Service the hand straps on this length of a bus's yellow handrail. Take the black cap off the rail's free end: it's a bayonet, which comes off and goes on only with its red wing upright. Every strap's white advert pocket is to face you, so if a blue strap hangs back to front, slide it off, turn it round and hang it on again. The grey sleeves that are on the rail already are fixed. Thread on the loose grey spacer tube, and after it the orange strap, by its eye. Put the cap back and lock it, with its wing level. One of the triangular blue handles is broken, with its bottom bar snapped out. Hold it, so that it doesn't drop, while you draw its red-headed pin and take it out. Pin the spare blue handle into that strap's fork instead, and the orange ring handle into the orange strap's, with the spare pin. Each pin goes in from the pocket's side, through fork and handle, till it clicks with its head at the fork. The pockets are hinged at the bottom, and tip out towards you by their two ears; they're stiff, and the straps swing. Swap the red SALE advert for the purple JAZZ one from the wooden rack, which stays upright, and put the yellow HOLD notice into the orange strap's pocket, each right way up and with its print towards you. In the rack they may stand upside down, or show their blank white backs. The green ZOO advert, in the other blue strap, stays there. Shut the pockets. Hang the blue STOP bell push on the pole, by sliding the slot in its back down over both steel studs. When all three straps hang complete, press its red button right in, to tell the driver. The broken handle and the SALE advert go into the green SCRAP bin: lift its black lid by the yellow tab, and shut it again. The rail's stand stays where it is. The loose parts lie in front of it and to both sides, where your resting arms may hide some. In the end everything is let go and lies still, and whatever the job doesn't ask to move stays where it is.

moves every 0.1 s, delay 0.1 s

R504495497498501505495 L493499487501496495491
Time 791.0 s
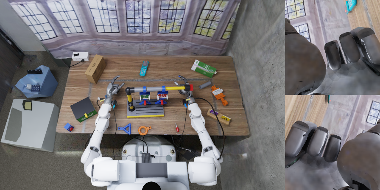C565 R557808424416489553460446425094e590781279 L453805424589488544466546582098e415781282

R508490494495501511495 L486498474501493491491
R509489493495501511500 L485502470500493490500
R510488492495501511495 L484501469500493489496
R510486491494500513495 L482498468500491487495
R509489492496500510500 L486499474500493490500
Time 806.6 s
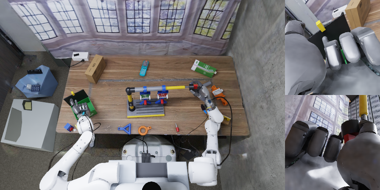C565 R573772388405471508493493400039e591782275 L376783377463480591513595527049e380748249

R500527501497502481490
R501528502496501481490
R502529500496501481490
R502529500497501481490
R501529499498500481490
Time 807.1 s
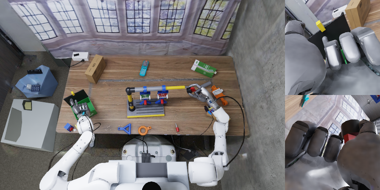C565 R573787390401506512487490401039e599778273 L376783377463480591513595527049e380748249

R501529499498499481490
R502529499499499481490
R503529499499499481490
R503529499499498481490
R503528499500498481490
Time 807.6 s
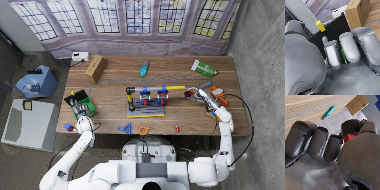C565 R574802389409540510486491401039e604774272 L376783377463480591513595527049e380748249

R503528498500497481490
R503527498501496482490
R503528498501496482490
R504528498501496482490e509490502
R504528497501495481490e509490502
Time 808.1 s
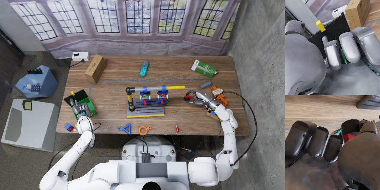C565 R576818389426567506489496401039e608771273 L376783377463480591513595527049e380748249

R504529496502494481490
R503528496502494483490
R501516497501496490490
R500513498501496492490
R502516498502496491490
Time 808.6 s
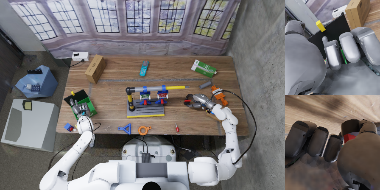C565 R578830387446584502497500400039e610768274 L376783377463480591513595527049e380748249

R502516497501496491490
R502514498501498494490
R500510500501499497490
R499509499
R499507499
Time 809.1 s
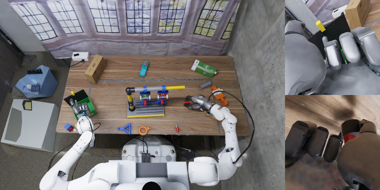C565 R579836386454589502500502400039e610768275 L376783377463480591513595527049e380748249

R499507499
R499507500
R499508499
R499508500
R500505500
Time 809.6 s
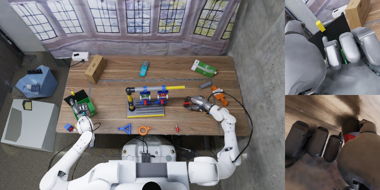C565 R579839386454589501500502400039e609768277 L376783377463480591513595527049e380748249

hold
hold
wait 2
R499500499500499500522
R499500499500499500522
R500500500500500499517
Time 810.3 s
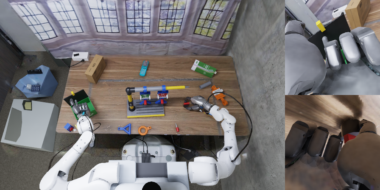C565 R579840386454589501501502400053e609768277 L376783377463480591513595527049e380748249

hold
hold
hold
hold
R510485500
R518469500
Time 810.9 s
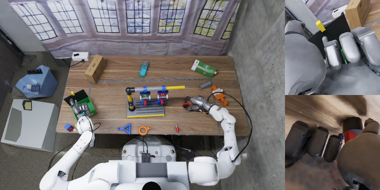C565 R580839385454589500501501400056e610767277 L376783377463480591513595527049e380748249

R527470505502499494500
R530481507503497488500
R526492513503496484500
R521493522504496483500
R513494529506495483496
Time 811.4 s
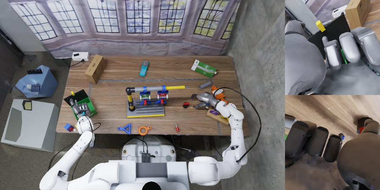C565 R594831390474597501506503400056e614761279 L376783377463480591513595527049e380748249

R508495533506495483500
R507495532506495484500
R507493531506495484500
R507494530506494484500
R505494530506494484500
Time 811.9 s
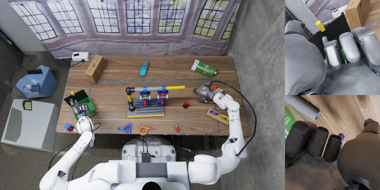C565 R600831402502600508515508401054e614758287 L376783377463480591513595527049e380748249

R505494529506494484495
R506494528506494484495
R505493528506494484500
R505493527505494484500
R505494525505494484500
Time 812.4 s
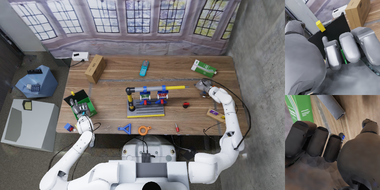C565 R607830416534592519529509405049e611756295 L376783377463480591513595527049e380748249

R506495524505494484500
R502497515503496491500
R502499512502497492500
R510502510502498489500
R508503510502498490500
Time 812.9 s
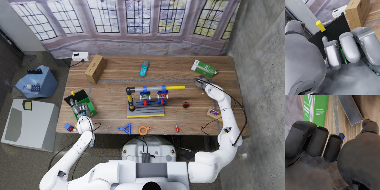C565 R612829423552581526537506407049e609754300 L376783377463480591513595527049e380748249

R502502506501498494500
R501502505500498495500
R503503505501498495500
R503503506501498495500
R503504504500499495500
